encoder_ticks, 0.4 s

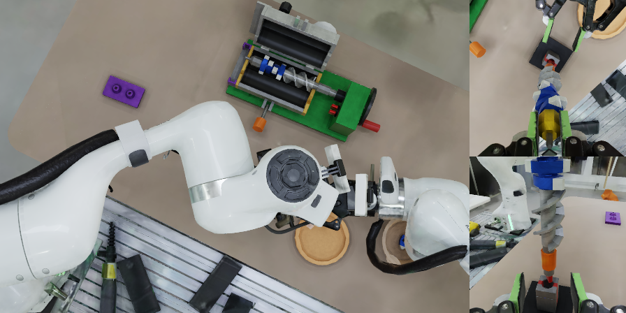R joints 114 -53 -97 -136 33 129 -119, 380 -82 129, -39 90 -19, 92 40 1, 47. L joints -22 0 -28 -99 1 98 -3, 357 -23 277, 0 1 -100, -74 -68 -1, 23. Camera 275 16 1325, 10 5 -99, 44 -90 0
3350,1444,946,496,2422,3520,695,47,1796,2049,1726,923,2057,3168,2009,23

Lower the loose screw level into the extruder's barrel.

3350,1444,946,496,2422,3520,695,46,1797,2047,1727,935,2045,3159,1738,0
